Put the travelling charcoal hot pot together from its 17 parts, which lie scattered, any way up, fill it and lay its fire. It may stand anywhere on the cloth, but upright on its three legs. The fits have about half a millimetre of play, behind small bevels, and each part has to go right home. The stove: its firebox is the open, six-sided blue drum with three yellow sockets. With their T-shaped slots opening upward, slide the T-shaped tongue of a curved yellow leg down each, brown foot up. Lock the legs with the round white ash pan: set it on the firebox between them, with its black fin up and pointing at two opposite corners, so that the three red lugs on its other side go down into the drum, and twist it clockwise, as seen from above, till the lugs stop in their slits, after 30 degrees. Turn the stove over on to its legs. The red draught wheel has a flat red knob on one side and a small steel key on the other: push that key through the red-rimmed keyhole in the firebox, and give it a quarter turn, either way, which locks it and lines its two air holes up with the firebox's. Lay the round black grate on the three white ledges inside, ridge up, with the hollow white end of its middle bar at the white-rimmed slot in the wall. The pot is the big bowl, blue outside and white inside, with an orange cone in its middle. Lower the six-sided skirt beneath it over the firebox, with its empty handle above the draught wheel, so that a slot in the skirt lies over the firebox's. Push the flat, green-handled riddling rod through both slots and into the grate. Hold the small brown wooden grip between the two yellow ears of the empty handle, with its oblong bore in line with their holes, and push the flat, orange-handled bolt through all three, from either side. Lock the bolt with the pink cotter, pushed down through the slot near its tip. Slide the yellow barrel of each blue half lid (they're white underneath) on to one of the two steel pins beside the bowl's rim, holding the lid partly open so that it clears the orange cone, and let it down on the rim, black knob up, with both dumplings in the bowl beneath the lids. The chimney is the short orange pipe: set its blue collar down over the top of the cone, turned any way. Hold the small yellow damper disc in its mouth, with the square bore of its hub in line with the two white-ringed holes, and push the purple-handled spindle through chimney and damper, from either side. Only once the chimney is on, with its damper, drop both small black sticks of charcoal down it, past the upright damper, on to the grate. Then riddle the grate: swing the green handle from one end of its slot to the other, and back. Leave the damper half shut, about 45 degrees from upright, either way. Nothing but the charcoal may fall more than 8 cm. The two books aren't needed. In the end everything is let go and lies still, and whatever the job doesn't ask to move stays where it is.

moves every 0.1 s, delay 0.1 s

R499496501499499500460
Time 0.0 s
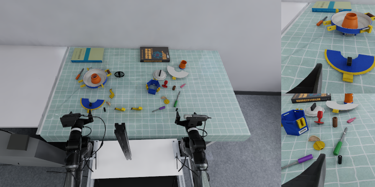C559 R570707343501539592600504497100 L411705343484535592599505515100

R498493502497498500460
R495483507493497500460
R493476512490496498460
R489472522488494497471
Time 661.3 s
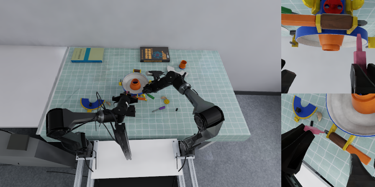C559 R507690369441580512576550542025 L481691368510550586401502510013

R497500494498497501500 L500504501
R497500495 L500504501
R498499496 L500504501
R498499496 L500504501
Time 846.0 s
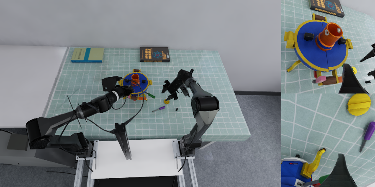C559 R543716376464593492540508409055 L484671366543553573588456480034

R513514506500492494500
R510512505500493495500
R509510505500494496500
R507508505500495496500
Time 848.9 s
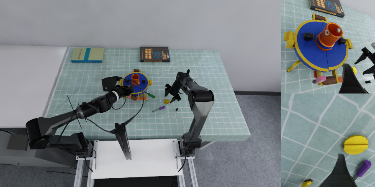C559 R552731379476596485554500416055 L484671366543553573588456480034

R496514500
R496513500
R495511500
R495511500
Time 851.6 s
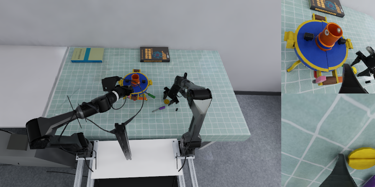C559 R550739378476596486553501415055 L484671366543553573588456480034

R500500500500500500460
R500500500500500500460
R500500500500500500462
R500500500500500500462
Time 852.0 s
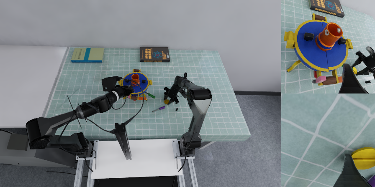C559 R550739378476596486553501415039 L484671366543553573588456480034

R500500500500500500462
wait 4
R500497500
R501493500
R502485501
R503477503500501499490
R504471502
R504468502
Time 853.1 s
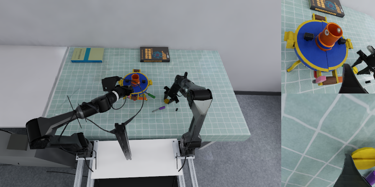C559 R550736379475596486553501415039 L484671366543553573588456480034

R505474501
R505479500
R504486500
R504490500
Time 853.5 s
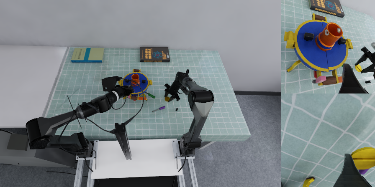C559 R550730379475596486553501415039 L484671366543553573588456480034

R504493500
R504493501
R504493501
R504494501
R504494501
R504493501
R504493501
R503493501
R503494501
R504494501
R504493501
R501489502501502500490 L500503502498499501486
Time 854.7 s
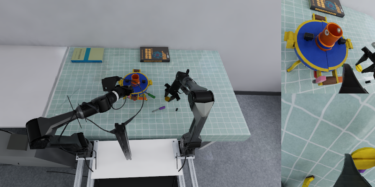C559 R550729379475596486553501415039 L484671366543553573588456480034

R498485502501504501490 L499506503495499502486
R490474504501509504490 L500514505490499503492
R483465505501513506490 L501520506486499504500
R478457504501516509490 L503523506483501504500
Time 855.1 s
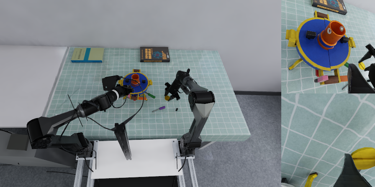C559 R549726379473596488548502412039 L484673367541558570589457483020

R475455502501516510490 L505522505483502503500
R479460500500514509490 L506517503485503501500
R477461499499514510490 L510514503485504499500
R475460498499514511490 L513512504485505497500
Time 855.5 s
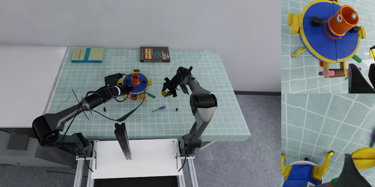C559 R541714381462593495533508406039 L485680369541570559590457489020

R479466497499512509490 L512509502488504496500
R477469497498513511490 L515506504488506493500
R474472498498514513490 L519502507488507491500
R471474498497516515490 L524495511489509487500
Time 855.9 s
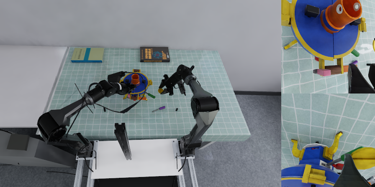C559 R534705381452588499518509402039 L489683370547575546587451491020

R470477498497517516490 L526491514490510484500
R472480499496518516490 L524485517493510483500
R474481500496518516490 L522481518496509482500
R476480501495518516490 L516482515498507485500
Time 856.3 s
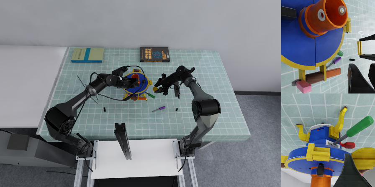C559 R524699379438579505499506400039 L496681376563570534577437489020

R478479501494518516490 L512485511500505488500
R479479501494518516490 L508491505500503493500
R482480501494517515490 L506495501500502496500
R488484501496512511490 L504497499
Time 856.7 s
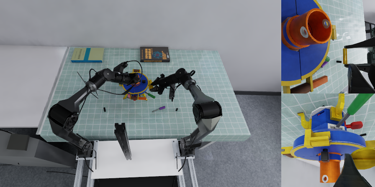C559 R517695380428568513480497402039 L498677380571563531569428486020

R490485502495511510490 L503497500
R491485501495510509490 L503498500
R491486501495510509490 L503498499
R493488501497508507490 L503498499
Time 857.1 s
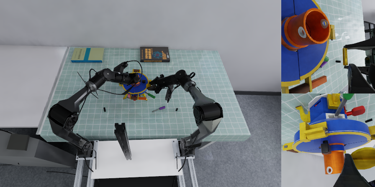C559 R513692380423562518469489406039 L499677380572562531568428486020

R494488501497508507490 L503498500
R495487500496508508490 L503498500
R494487500496509509490 L503498500
R495488500496508508490 L503498500
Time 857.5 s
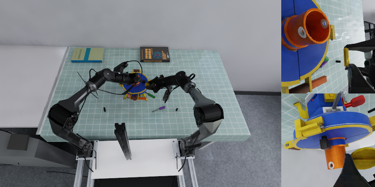C559 R511690380421557522462483409039 L499677380572562531568428486020

R496489501497507506490 L503498500
R498490501498505504490 L502498499
R499492500499503503490 L501499499
R499493500
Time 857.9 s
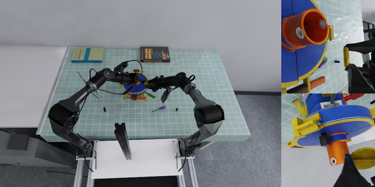C559 R510688381420554526457478412039 L499677380573561531567427486020

R499493499
R500493500
R500494500
R500494499
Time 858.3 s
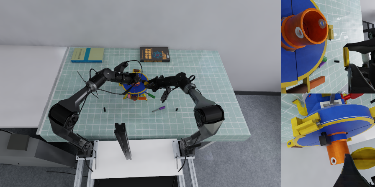C559 R510688381420553526457478413039 L499677380573561531567427486020

R500493500
R500493500
R500493500
R500493500
R500493500
R500494500
R500496500
